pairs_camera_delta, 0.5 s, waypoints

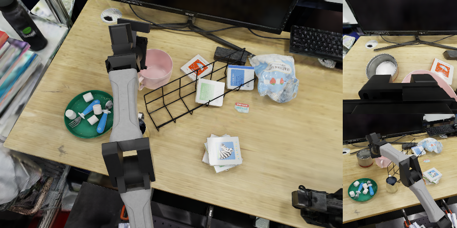R -110 -186 809, 13 -44 89, 98 19 -5, 10. Camera 753, 0 -41 -91

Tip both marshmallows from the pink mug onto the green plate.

position x=+20 y=+2 z=+18 rotation rx=+0.1 ry=+2.3 rz=-0.2 grip=-10
